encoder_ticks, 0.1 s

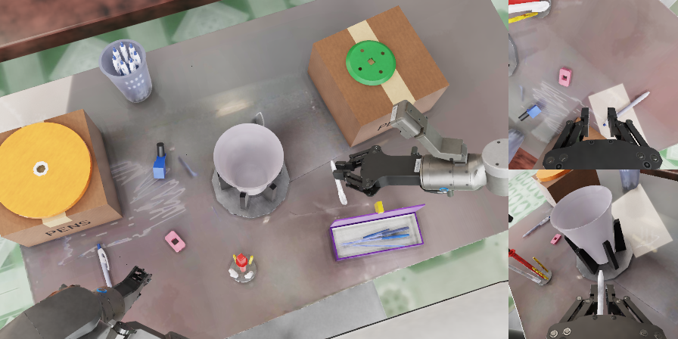R joints 11 57 -62 -79 54 -15 32, 322 -172 135, 40 80 -45, 77 -56 -31, 10. L joints -54 66 114 -116 37 16 -34, 245 207 116, 21 -20 -96, -57 77 -29, 23. Camera 117 51 1045, 27 -9 -96, -32 -95 0
2174,2695,1337,1152,2667,1883,2415,10,1431,2799,3340,732,2466,2228,1660,23

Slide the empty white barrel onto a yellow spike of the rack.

2148,2664,1352,1158,2633,1809,2428,0,1452,2792,3332,752,2550,2201,1634,24
